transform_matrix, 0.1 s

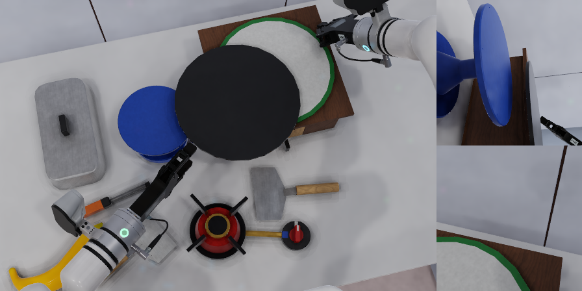R 588 -301 127, 61 20 -77, 31 -95 -1, 0. L 395 8 147, 61 -76 -20, 9 -19 98, 51. Camera 109 27 1024, 32 -8 -94, -25 -97 0
right matrix: 0.730 0.310 0.609 0.588 0.234 -0.951 0.203 -0.301 0.642 -0.006 -0.766 0.127; gripper: 0.000
left matrix: 0.786 0.086 0.612 0.395 0.616 -0.192 -0.764 0.008 0.052 0.978 -0.204 0.147; gripper: 0.051

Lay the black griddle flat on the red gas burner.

right matrix: 0.730 0.310 0.609 0.588 0.235 -0.951 0.204 -0.301 0.642 -0.006 -0.767 0.127
left matrix: 0.770 0.103 0.630 0.397 0.638 -0.148 -0.756 0.003 0.015 0.984 -0.180 0.148; gripper: 0.052
